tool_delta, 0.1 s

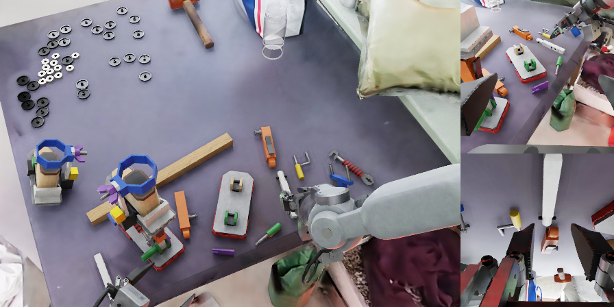R 141 969 528, -14 76 63, -97 0 -22, 36. L -101 828 275, 56 35 76, 80 0 -59, 95. Camera 1030, 0 84 55, 100 0 0

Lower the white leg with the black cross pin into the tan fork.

R508498501500501499499 L500500500500500500499
